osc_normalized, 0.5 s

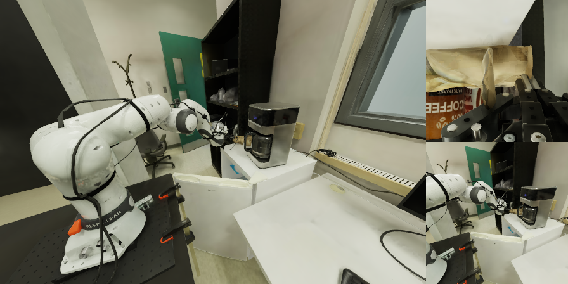R 793 465 205, 91 3 -41, -3 100 -1, 1. Camera 224 -382 642, 34 84 -42, 91 -40 -7

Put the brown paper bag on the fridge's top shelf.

[-0.270, -0.056, 0.073, 0.004, -0.034, -0.029, 1.00]
